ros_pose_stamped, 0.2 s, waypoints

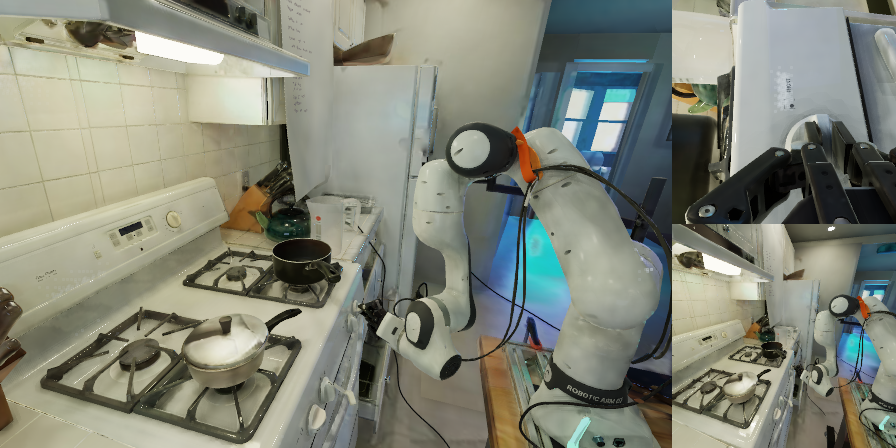R 488 -226 -67, 74 -65 -15, -18 2 -98, 11. Camera 322 636 520, 28 -90 -33, -95 -31 4
pose: {position: {x: 0.4880, y: -0.2262, z: -0.0673}, orientation: {x: -0.349, y: 0.673, z: -0.607, w: 0.237}}
gripper: {position: 0.0112}

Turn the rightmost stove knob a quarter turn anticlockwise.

pose: {position: {x: 0.4890, y: -0.2268, z: -0.0684}, orientation: {x: -0.365, y: 0.658, z: -0.617, w: 0.229}}
gripper: {position: 0.0440}
